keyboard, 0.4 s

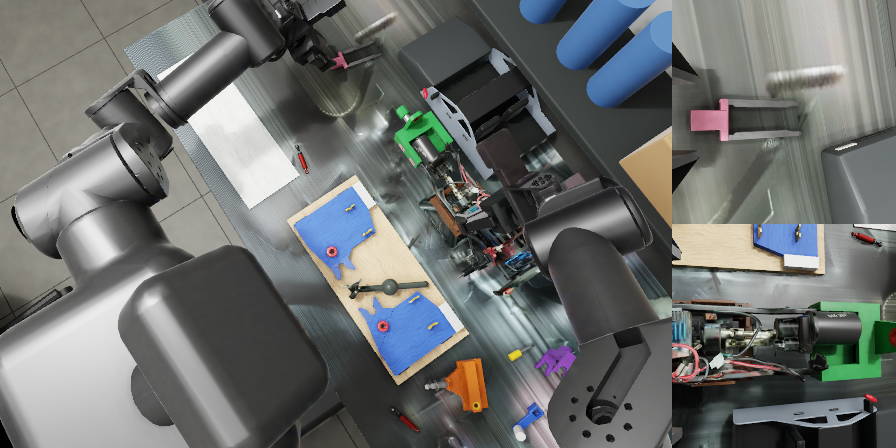R 262 833 200, -19 94 28, 83 1 55, 107. L -24 970 576, 47 86 19, 38 0 -92, 51. Camera 1026, 0 98 19, 100 0 0

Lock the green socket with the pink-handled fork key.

R> a5 f31 w10 L> d14 f26 w5 x1
